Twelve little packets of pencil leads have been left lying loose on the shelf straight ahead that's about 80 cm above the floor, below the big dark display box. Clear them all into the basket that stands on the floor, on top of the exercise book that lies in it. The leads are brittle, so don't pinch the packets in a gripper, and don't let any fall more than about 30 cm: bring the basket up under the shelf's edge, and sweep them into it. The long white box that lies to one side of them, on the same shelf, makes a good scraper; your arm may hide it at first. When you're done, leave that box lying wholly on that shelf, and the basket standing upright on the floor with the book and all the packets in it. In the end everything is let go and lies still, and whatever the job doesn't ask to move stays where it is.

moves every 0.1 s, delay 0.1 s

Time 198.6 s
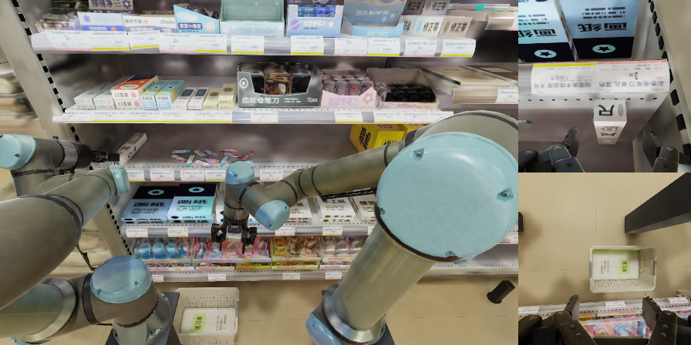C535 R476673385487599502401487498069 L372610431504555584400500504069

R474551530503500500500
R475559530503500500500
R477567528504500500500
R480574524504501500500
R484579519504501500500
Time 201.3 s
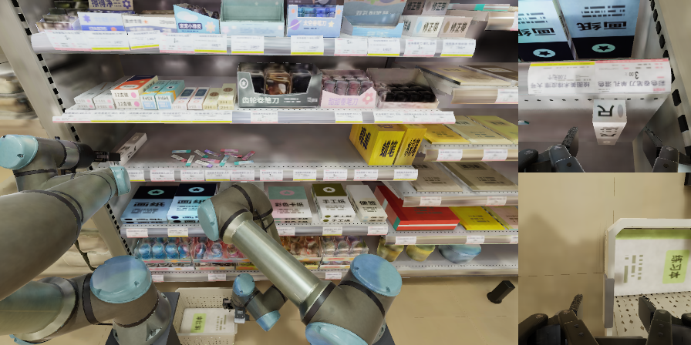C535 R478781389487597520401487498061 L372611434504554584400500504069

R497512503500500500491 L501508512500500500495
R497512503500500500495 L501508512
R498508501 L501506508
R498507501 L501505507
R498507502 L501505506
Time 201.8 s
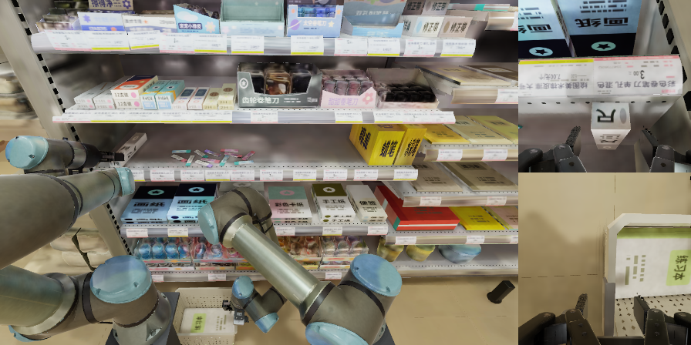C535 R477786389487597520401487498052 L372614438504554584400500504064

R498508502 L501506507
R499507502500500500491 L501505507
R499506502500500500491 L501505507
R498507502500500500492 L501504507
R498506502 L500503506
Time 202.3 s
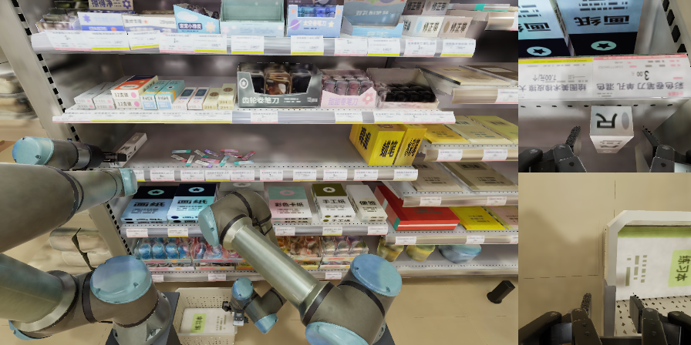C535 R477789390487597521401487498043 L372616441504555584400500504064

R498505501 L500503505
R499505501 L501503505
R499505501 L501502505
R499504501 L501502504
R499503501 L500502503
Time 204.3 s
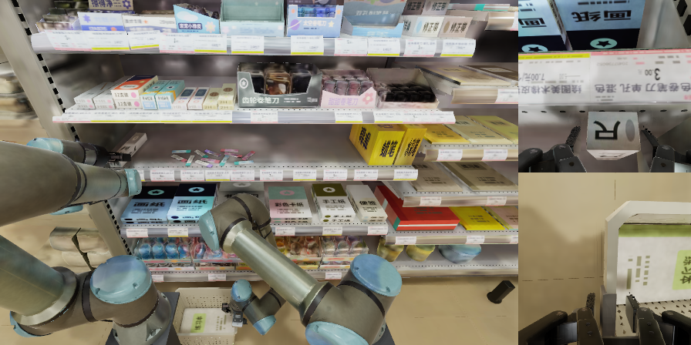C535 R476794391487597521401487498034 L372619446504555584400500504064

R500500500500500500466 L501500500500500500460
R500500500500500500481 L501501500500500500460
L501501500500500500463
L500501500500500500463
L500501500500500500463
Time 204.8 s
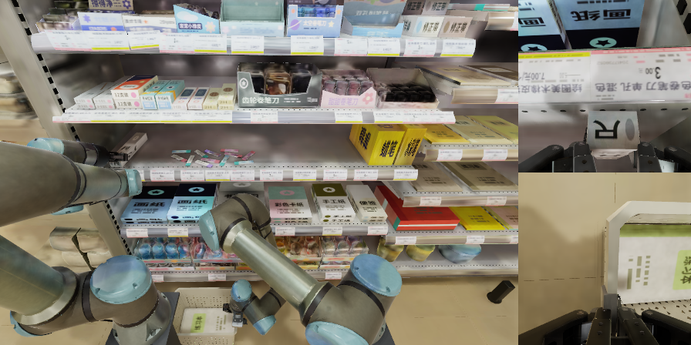C535 R476794391487597521401487498004 L373619446503554584400500504037

hold
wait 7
R499494500
R499489500
R497485499
R495485498
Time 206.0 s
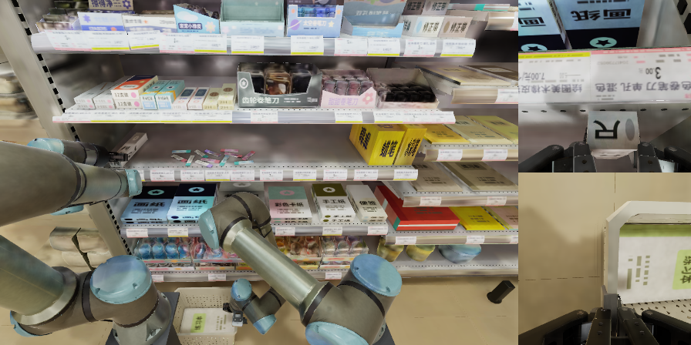C535 R476791391487597520401487498004 L373619446503554584400500504037

R493485497
R492485496
R492486496
R492486496
R492486496
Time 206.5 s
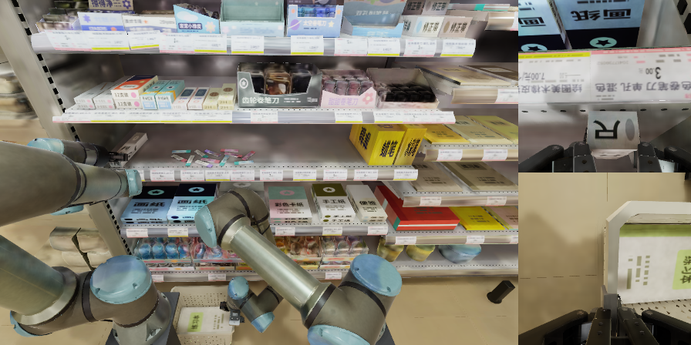C535 R473785389487597520401487498004 L373619446503554584400500504037

R492485496
R494490498
R497495500
hold
hold
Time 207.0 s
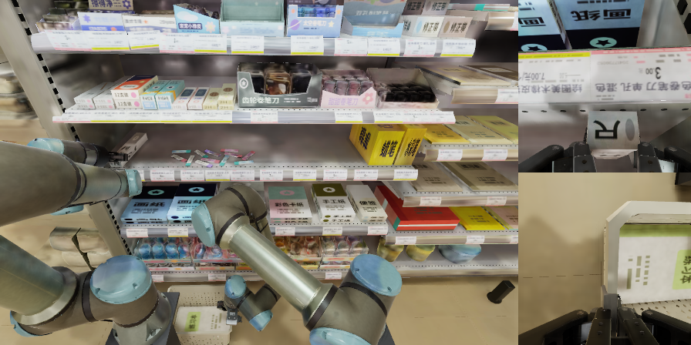C535 R471781388487597521401487498004 L373619446503554584400500504037

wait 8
R498497501
R494488505
R489474510
R485458514
R482445517
R481433518
R483424516
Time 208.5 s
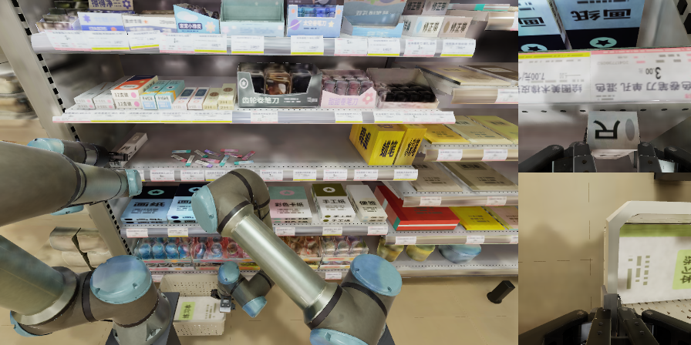C535 R463762395487597521401487498004 L373619446503554584400500504037

R487417513
R493413508
R499411503
R505412496
R511416492
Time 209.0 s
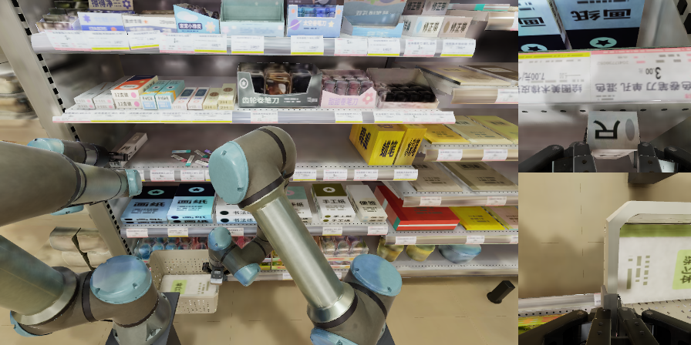C535 R460723398487597521401487498004 L373619446503554584400500504037

R517423487
R520432484
R521442482
R521452482
R520463483
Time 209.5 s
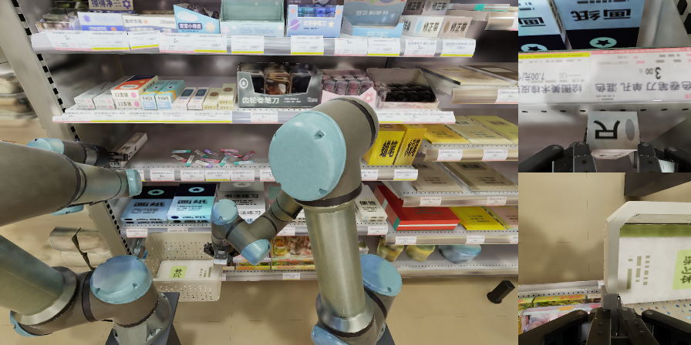C535 R469692391487597521401487498004 L373619446503554584400500504037

R516474486
R510485491
R505494496
R502500499
hold
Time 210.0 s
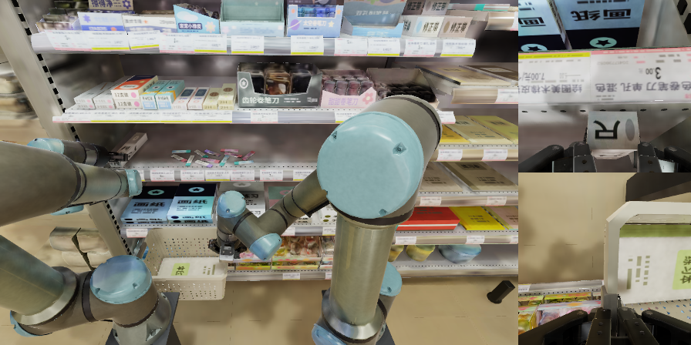C535 R473685388486597521401487498004 L373619446503554584400500504037

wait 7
R500495502 L505499498499502500490
R500490506 L510498496499504500490
R498485509 L515499495499505500490
R498484510 L516498495500505500490
R497484509 L516498495500505500490
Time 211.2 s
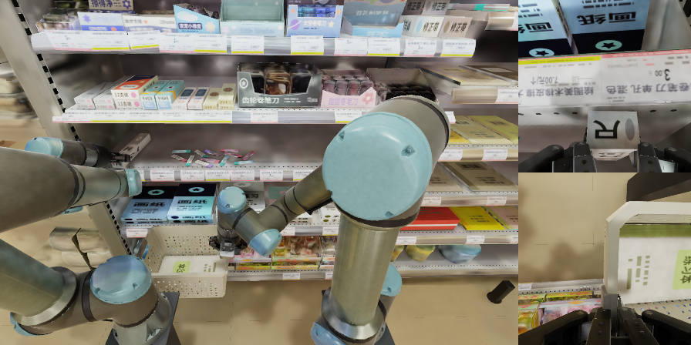C535 R473681390487597520401487498004 L377619445507555583400500509037

R498484510 L516498495500505500490
R498484510 L516498496500505500490
R498485509 L515498496500504500490
R498485509 L514498496501504500490
R498485509 L515498496501505500490
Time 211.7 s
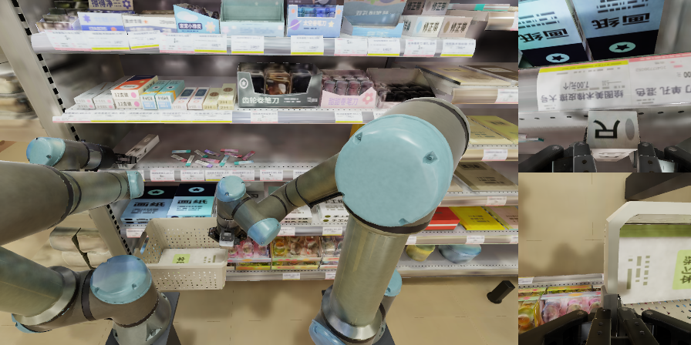C535 R473675393487597520401487498004 L384619443513556582401500516037

R498484510 L515498496501505500490
R498485509 L516499496500505500490
R498485510 L516499497500505500490
R498485509 L516498498500505500490
R498484510 L516498498500505500490
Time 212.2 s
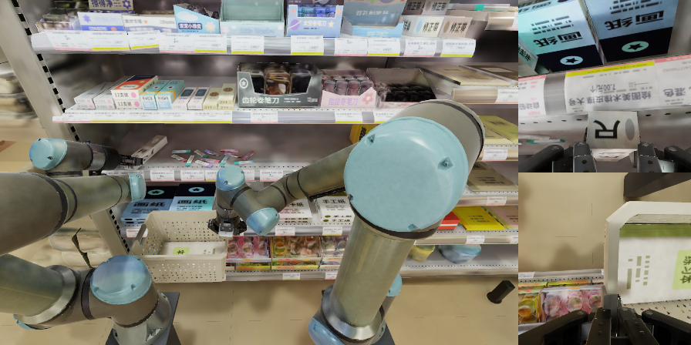C535 R472669397487597520401487498004 L390619441520556580403500524037

R498484509 L516498498500505500490
R498484510 L516498499501505500490
R498484509 L516498499501505500490
R498484510 L516498500501505500490
R498484509 L516498500500505500490
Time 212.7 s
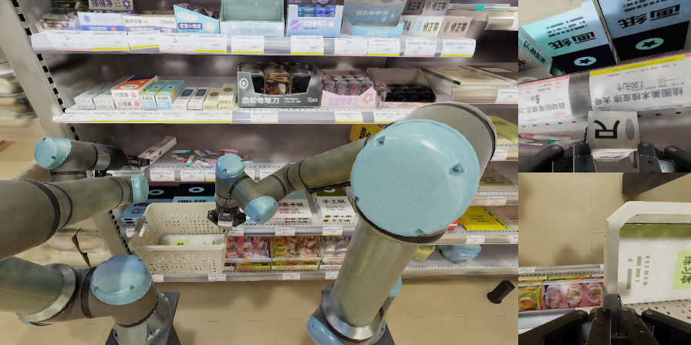C535 R472663401487597520401487498004 L397619441526556579405500531037

R498484510 L516498500500505500490
R498484509 L516498500500505500490
R498484510 L516498501501505500490
R498484509 L516498501501505500490
R498484510 L517498501501505500490
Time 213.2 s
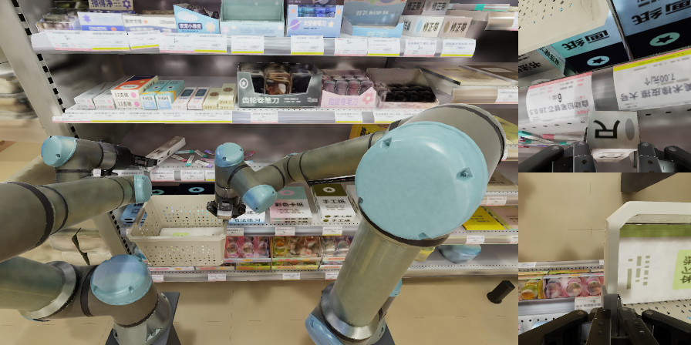C535 R471656405487597520401487498004 L404619441531556577407500538037

R498484509 L517498501500505500490
R498484510 L517498501500505500490
R499485509 L515498501500505500490
R499486508 L516498501501505500490
R499487507 L516498501501505500490
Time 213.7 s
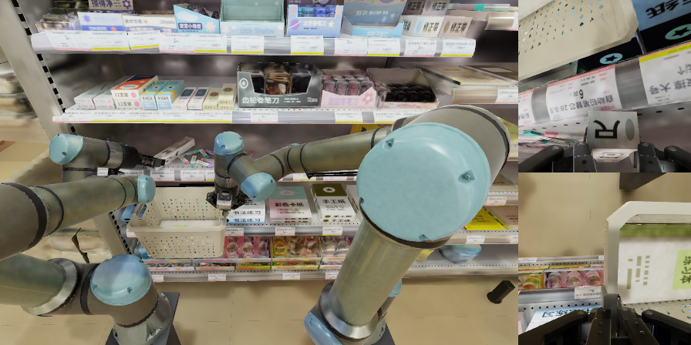C535 R471651409487597520401487498004 L411619441537557574411500545037

R498487507 L518498501500505500490
R499488507 L516498501500504500490
R500492504 L516498501500504500490
R502495502 L515498501501503500490
R504498501 L516498501
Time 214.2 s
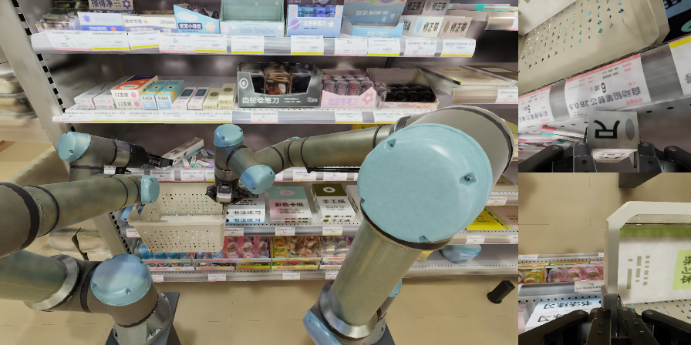C535 R471647411487597520401487498004 L419619441542557571414500551037

R506499501 L516498501501502500490
R509499500 L516498501500502500490
R510498500 L516498501
R512499500 L517498500500502500490
R513499501 L517498500
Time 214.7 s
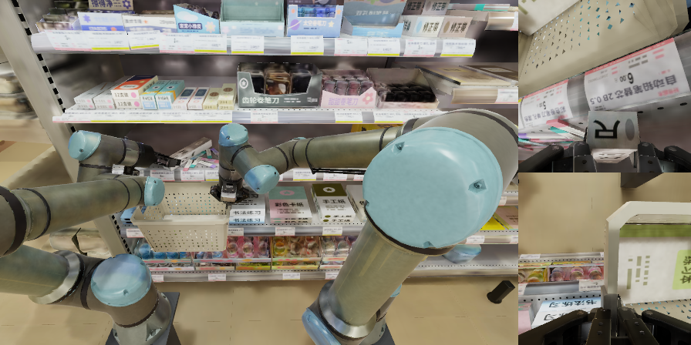C535 R475647411487597520401487498004 L426619442543557570415500553037

R515499501 L516498500
R516499501 L516498501
R517499500 L516498501
R516499500 L517498501
R516499500 L517498501
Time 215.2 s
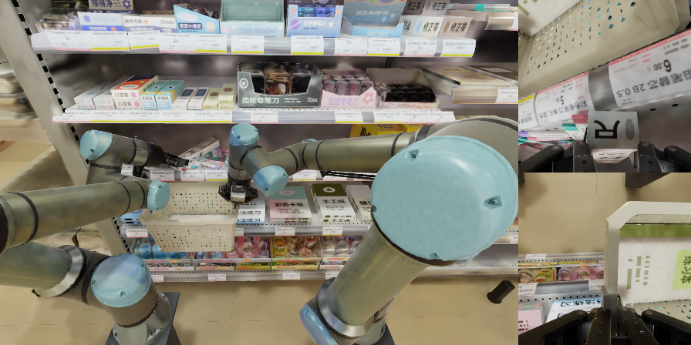C535 R482647411487597520401487498004 L433619442544557569416500554037

R515499500 L517498501
R516499500 L516498500500501500490
R516499500 L516498500
R517500501 L516498500
R516499501 L517498501
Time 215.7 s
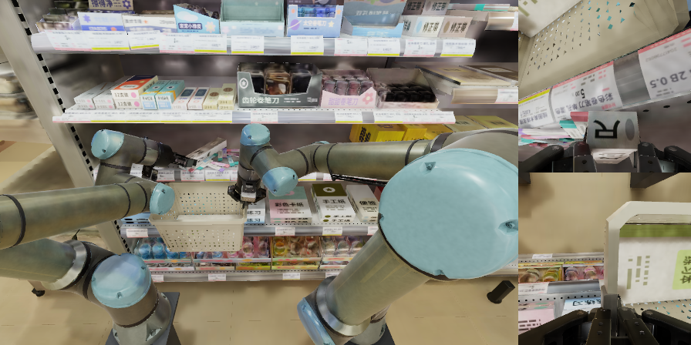C535 R490647411487597520401487498004 L441620442544558569416500554037

R516499501 L517498501
R515499500 L516498501
R515500500 L516498500
R515499500 L516498500
R516499500 L517498500500501500490
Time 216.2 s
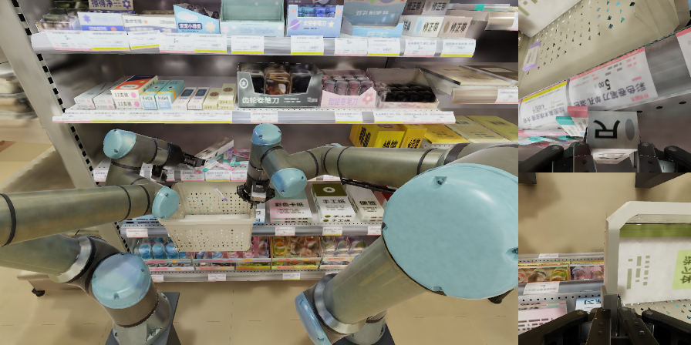C535 R497647412487597520401487498004 L448619442544558569416500554037

R516499500 L516498501
R516500500 L516498501
R515499501 L516498501
R516499501 L517498501
R516499500 L517498501
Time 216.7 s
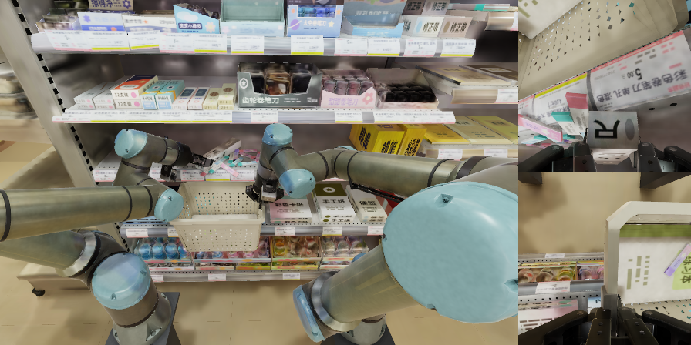C535 R504647412487597520401487498004 L455620443545558568416500555037

R516500500 L517498501
R516500500 L517498501
R516500501 L517498501500501500490
R515499500 L516498501
R515499500 L516498501
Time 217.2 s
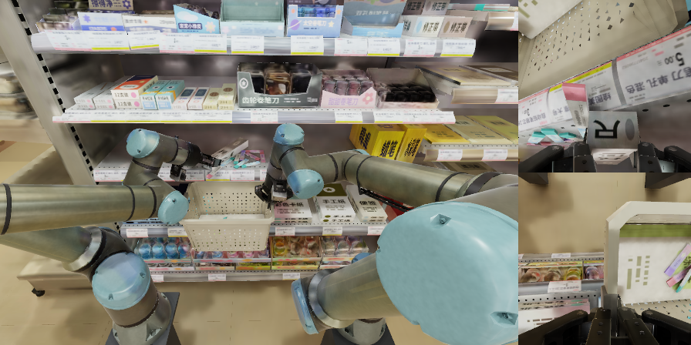C535 R511647412487597520401487498004 L462620443545558568417500556037

R515499500 L516498500500501500490
R516500500 L517498500500502500490
R516500500 L516498500500503500490
R516500500 L517498499500505499490
R516499501 L517498498500506499490
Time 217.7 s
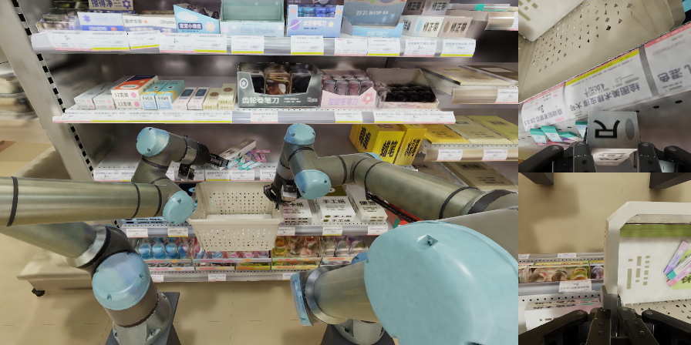C535 R519647412487597520401487498004 L469620443547559566419500558037

R515499501 L517498497500507500490
R516500500 L516498498500508500490
R516500500 L516498496500511500490
R516500500 L515497495500513500490
R515499501 L514497493500514500490
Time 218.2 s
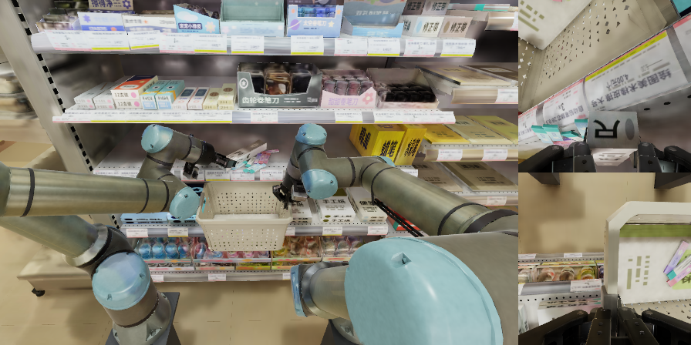C535 R526647412487597520401487498004 L477620441556559558428500570037

R516500500 L513497492500513500490
R516500500 L512498491500511500490
R516500500 L512498490500509500490
R515500500 L512498489500507500490
R515500500 L511498488500506500490
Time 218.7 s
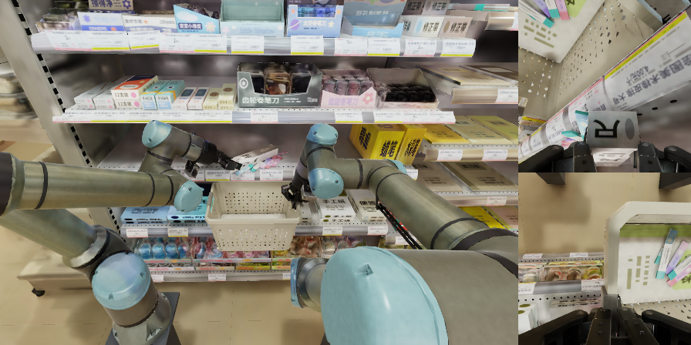C535 R533647412487597521401487498004 L482620437565560547441500581037

R515500500 L511497487500505500490
R515499501 L510498487500504500490
R515499501 L510498486
R515500500 L509498486500502500490
R515500500 L509498486
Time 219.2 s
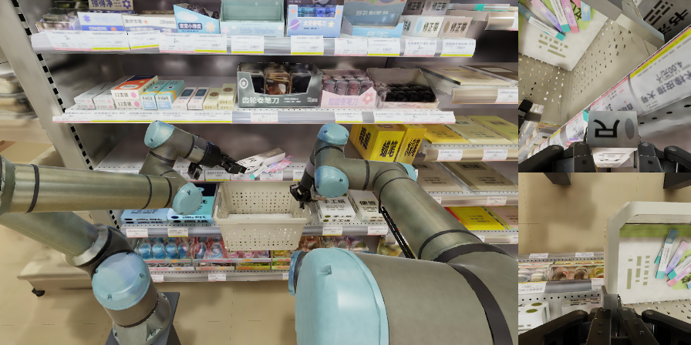C535 R540647413487597521401487498004 L487620431567561543446500584037

R515500500 L509498486
R514499500 L509498486500501500490
R513500500 L508498487
R508500500 L505498492
R507500500 L505498492
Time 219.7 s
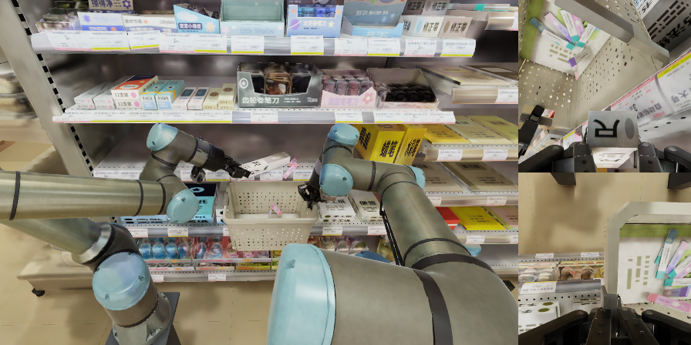C535 R546647413487597521401487498004 L490620425567561542447500585037

R506500500 L505498492
R508500500 L507498490500501500490
R507500500 L505498491
R507499500 L505498492
R506499500 L505497493
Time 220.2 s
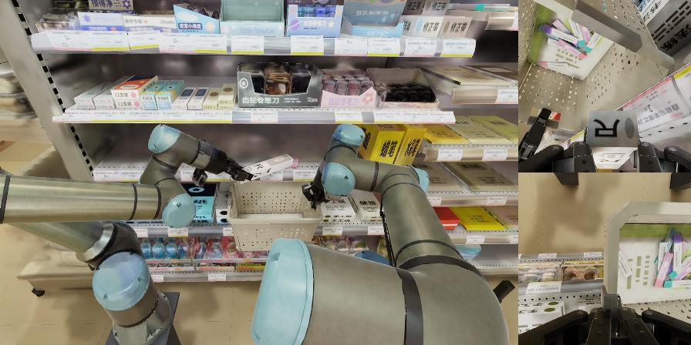C535 R549647413487597520401487498004 L492619421567562541448500585037

R505499500 L505498494
R505499501 L504498494501501500490
R504499501 L503498494
R504499500 L503498495
R503499500 L503498496
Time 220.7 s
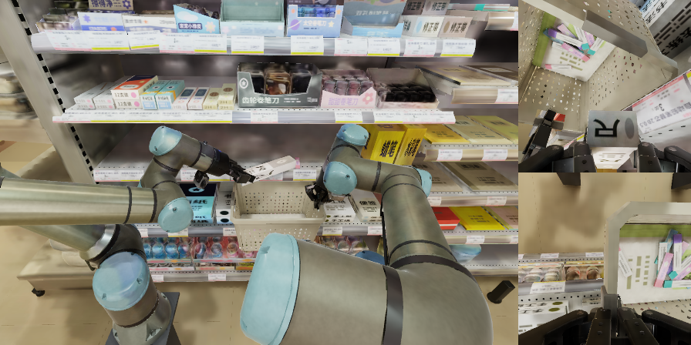C535 R552647413487597520401487498004 L494619419567562541448499586037

R503499500 L502498496
R503500501 L502498496
R503500500 L502498497
R502500500 L502498498
R501500500 L502498498
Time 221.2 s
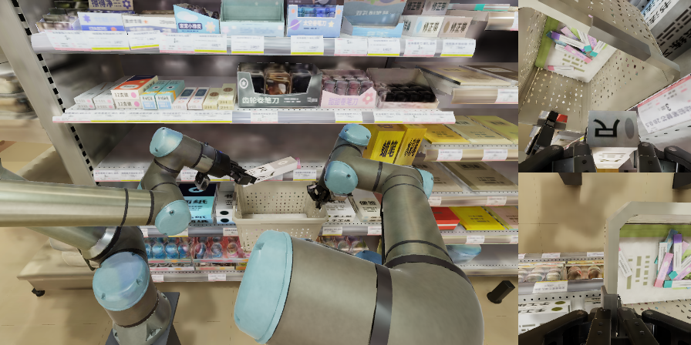C535 R553647413487597521401487498004 L495619417567562541448499586037

R501499500 L502498497
R502499500 L502499497
R502499500 L501498497500501499490
R503499501 L501498498
R502499501 L502498498
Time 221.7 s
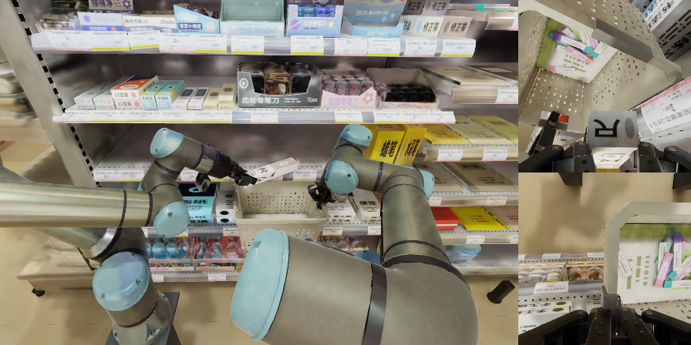C535 R554647413487597520401487498004 L496619416568562540449500586037

R502499501 L502498498
R502499500 L502498497
R502499500 L502498497
R502499500 L502498498
L501498499
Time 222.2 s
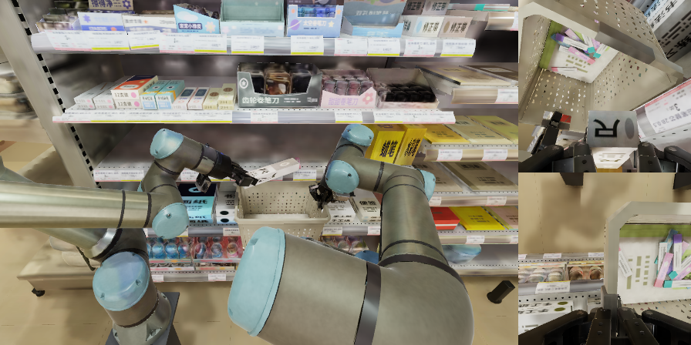C535 R555647413487597520401487498004 L496619415568561540449500586037

L500498500
L500498500
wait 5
R504500500 L501494501
R507500500 L501489502501500498490
R510500501 L503489507501499498490
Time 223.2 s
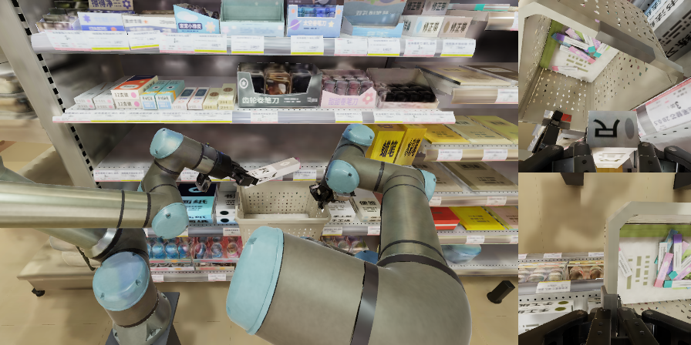C535 R556647413487597521401487498004 L497617415568561540449500586037

R510500501 L504495512501497498490
R510500500 L506499515500497500490
R510500500 L506500515500497500490
R509500500 L506500515500497500490
R510500501 L506501515500497500490
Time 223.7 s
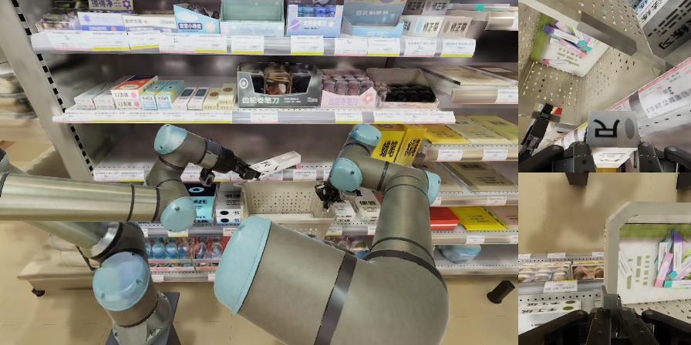C535 R560646413487597521401487498004 L499616421568559544446500584037

R509500500 L506500516500496500490
R510500500 L506500515500497500490
R509500500 L506500515500497500490
R510500500 L506500515500497500490
R509500500 L506500515500497500490
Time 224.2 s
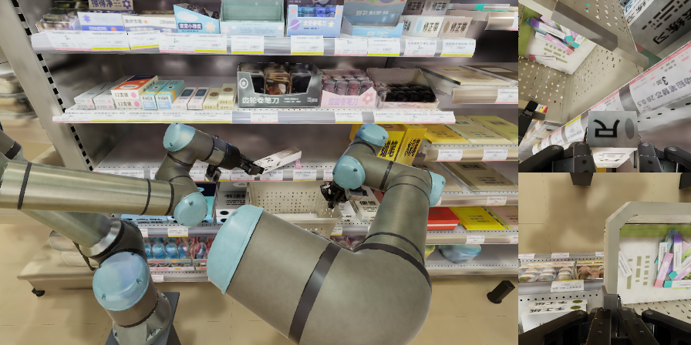C535 R565646413487597521401487498004 L502616427566559547442500581037

R510501500 L506500516500497500490
R510500501 L506501516500497501490
R510500501 L506500515500497501490
R510500500 L506500515500496500490
R509501500 L505500515500496500490
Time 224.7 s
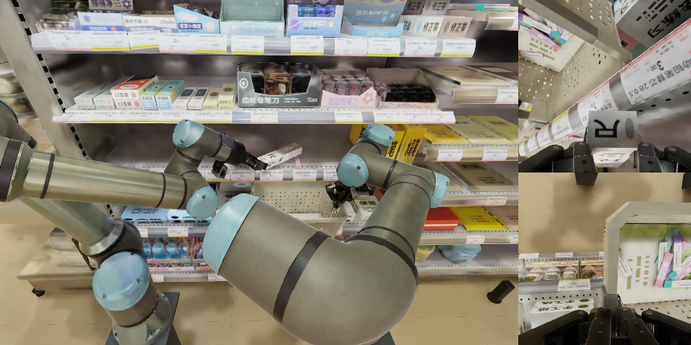C535 R569646413487597521401487498004 L504616434563560550438500578037

R510501500 L506501516500497500490
R509500500 L506501515500497500490
R510500500 L506503514
R509500500 L505505512499497501490
R510501501 L506508506499500502490
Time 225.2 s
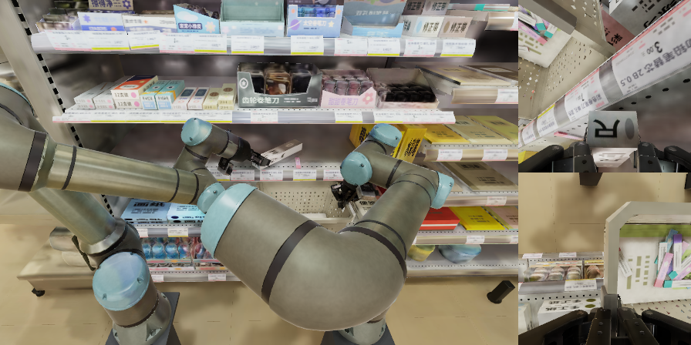C535 R574646413487597521401487498004 L507617440561559553435500576037

R509501500 L507509499498502502490
R506501500 L510506492499505501490
R503500500 L511502490499506501490
R501500500 L512500489500506501490
R502500500 L511500488499505501490
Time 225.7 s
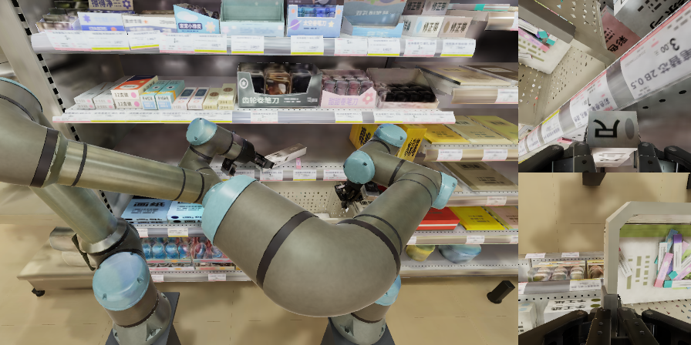C535 R576646414487597521401487498004 L511619438563562548439500579037

L511500487499504501490
L510500487499503501490
R501501500 L510500487500503500490
L509500487
R502500500 L509500486500502500490
